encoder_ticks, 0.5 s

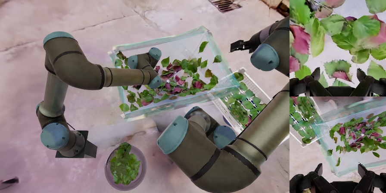R joints 44 -127 111 -95 -71 -41, 369 -471 809, 47 1 -88, 0 100 1, 87. L joints 32 -56 93 -109 -85 -132, 429 19 394, -10 31 -95, -95 25 18, 88. Camera -164 -12 1363, 45 -1 -89, 1 -100 2
2553,600,3311,971,1243,1583,87,2411,1409,3108,806,1083,547,88

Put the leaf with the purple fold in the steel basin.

2553,600,3311,971,1243,1583,87,2416,1425,3142,755,1085,552,88
